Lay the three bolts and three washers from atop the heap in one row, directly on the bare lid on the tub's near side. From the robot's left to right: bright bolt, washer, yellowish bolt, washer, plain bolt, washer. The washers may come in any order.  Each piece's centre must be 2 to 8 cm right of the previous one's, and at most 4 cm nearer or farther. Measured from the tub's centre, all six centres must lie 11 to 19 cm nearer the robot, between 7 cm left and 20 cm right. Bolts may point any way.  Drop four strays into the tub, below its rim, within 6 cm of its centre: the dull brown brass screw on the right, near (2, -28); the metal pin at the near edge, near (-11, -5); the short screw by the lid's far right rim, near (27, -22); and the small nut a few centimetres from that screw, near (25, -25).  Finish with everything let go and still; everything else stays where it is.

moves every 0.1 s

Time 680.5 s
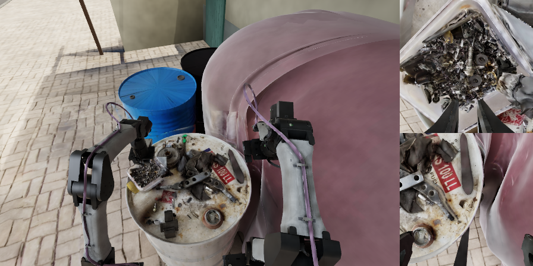C546 R551637353495590544600502508089 L436686378498600503600502504016

L500512514500502498500
L503516506500502498500
L504519506500502497500
L504521507501501497500
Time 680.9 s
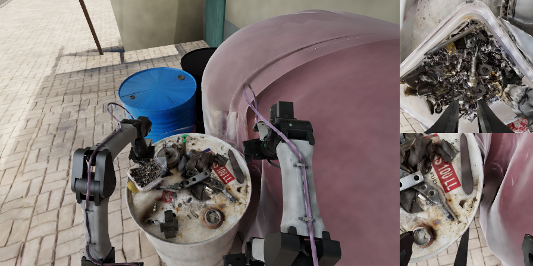C546 R551637353495590544600502508089 L435689380498600502600502502016

L503521507501501497500
L503519507501501497500
L504516507502501497500
L504516507502500497500
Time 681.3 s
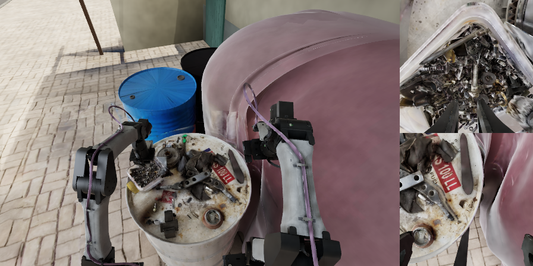C546 R551637353495590544600502508089 L435693380498600502600502501016

L504516506502500497500
L504515506
L504513505
L505510505
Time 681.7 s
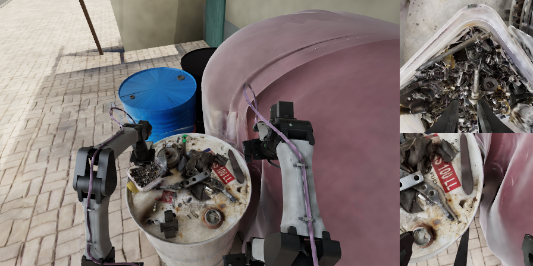C546 R551637353495590544600502508089 L435695381498600503600502502016

L505508504
L505507504
L505507503
L505507503
L505508503
L505507503
L504507503
L505507503
L504507503
L505507503
L505507503
L505507503
L505507503
L505507503
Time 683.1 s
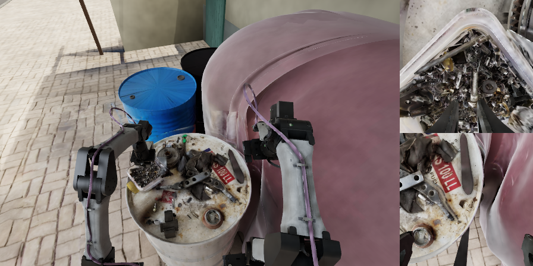C546 R551637353495590544600502508089 L435696382499600503600501502016

L504507502
L503505501
L501502501
hold
